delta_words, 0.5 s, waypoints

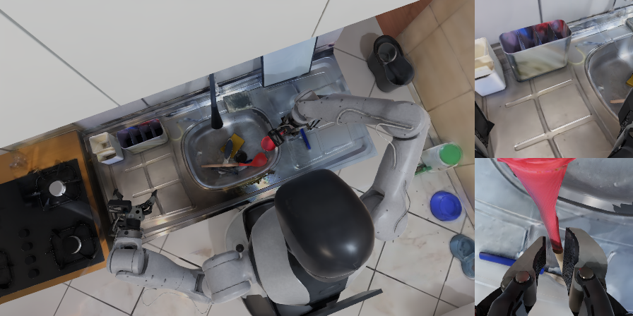R 199 1262 284, -23 96 -18, -58 2 82, 15. L -351 1074 37, 1 28 96, 100 2 -2, 121. Camera 1345, 0 99 13, 100 0 0

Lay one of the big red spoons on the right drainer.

R right 76 up 4 away 31 tipnear 8 cw 33 tipright 7 close 15
